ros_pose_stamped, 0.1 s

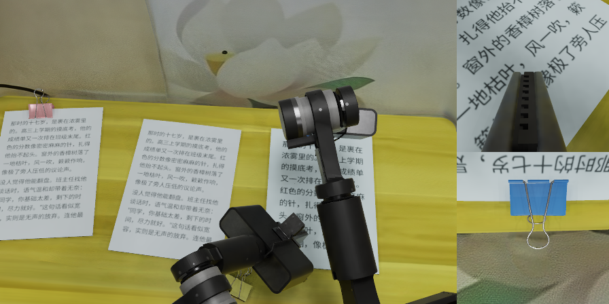R 654 -172 90, 48 -2 -88, 5 100 1, 79. L 442 -128 66, 46 -58 -68, -77 -63 2, 0. Camera 59 -22 941, 53 2 -85, 4 -100 0
right_pose: {position: {x: 0.6535, y: -0.1715, z: 0.0904}, orientation: {x: 0.026, y: 0.969, z: -0.003, w: 0.246}}
right_gripper: {position: 0.0786}
left_pose: {position: {x: 0.4422, y: -0.1279, z: 0.0661}, orientation: {x: 0.829, y: -0.389, z: 0.359, w: 0.180}}
left_gripper: {position: 0.0000}

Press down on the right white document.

right_pose: {position: {x: 0.6535, y: -0.1713, z: 0.0906}, orientation: {x: 0.026, y: 0.969, z: -0.003, w: 0.246}}
right_gripper: {position: 0.0796}
left_pose: {position: {x: 0.4798, y: -0.1566, z: 0.0494}, orientation: {x: 0.793, y: -0.443, z: 0.366, w: 0.205}}
